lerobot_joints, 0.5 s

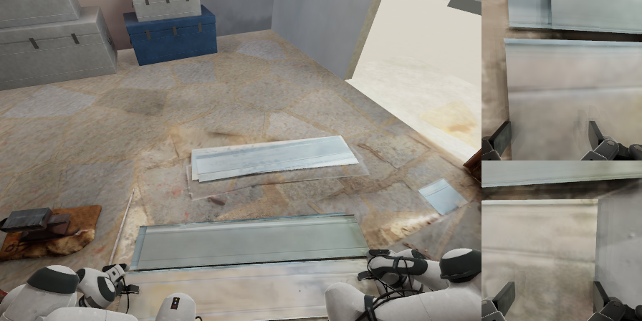R joints -87 49 21 -130 -35 164 -38, 257 -598 22, 5 20 -98, 1 -98 -20, 89. L joints 82 49 -18 -130 26 166 42, 259 599 19, 6 -21 -98, -1 -98 21, 89. Camera -51 62 1292, 68 -4 -73, -6 -100 0
{"right_j1.pos": -86.7, "right_j2.pos": 49.2, "right_j3.pos": 20.7, "right_j4.pos": -130.1, "right_j5.pos": -35.0, "right_j6.pos": 164.2, "right_j7.pos": -37.6, "right_grip.pos": 100, "left_j1.pos": 82.4, "left_j2.pos": 48.6, "left_j3.pos": -17.8, "left_j4.pos": -130.3, "left_j5.pos": 26.5, "left_j6.pos": 165.8, "left_j7.pos": 42.2, "left_grip.pos": 100}

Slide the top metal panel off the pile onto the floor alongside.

{"right_j1.pos": -82.1, "right_j2.pos": 51.1, "right_j3.pos": 20.3, "right_j4.pos": -126.6, "right_j5.pos": -33.9, "right_j6.pos": 159.8, "right_j7.pos": -34.7, "right_grip.pos": 100, "left_j1.pos": 77.8, "left_j2.pos": 49.2, "left_j3.pos": -16.3, "left_j4.pos": -129.5, "left_j5.pos": 26.1, "left_j6.pos": 163.5, "left_j7.pos": 38.6, "left_grip.pos": 100}
